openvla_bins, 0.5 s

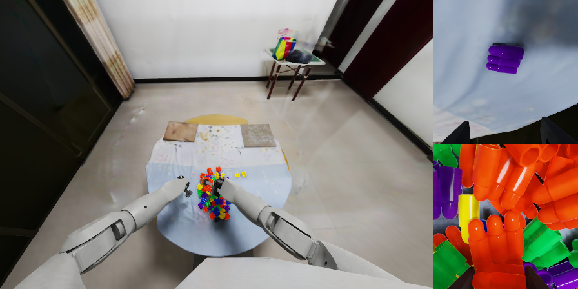R -12 336 1009, -21 48 85, 39 -76 52, 37. L -278 286 977, -39 30 87, -58 65 -49, 52. Base. Camera 1059, 0 -60 -80

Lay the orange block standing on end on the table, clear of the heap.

128 103 97 127 128 129 92 128 128 128 128 128 128 151 128 128 128
